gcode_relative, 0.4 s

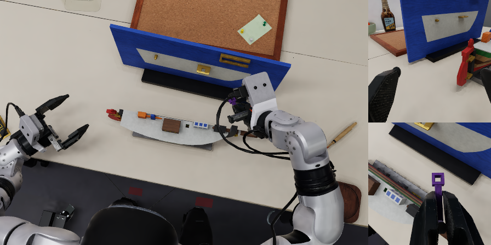R 350 -117 148, 44 49 -75, 54 -81 -22, 8. L 284 241 90, 75 -66 0, -66 -75 -1, 81. Camera 82 -54 940, 26 5 -96, 20 -98 0

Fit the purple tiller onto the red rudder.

T1 G91 G1 X10.5 Y107.9 Z-13.6 A-5.1 B1.0 C17.1 S0.0
T2 G91 G1 X-0.1 Y0.5 Z-0.1 A0.2 B-0.2 C0.0 S81.7
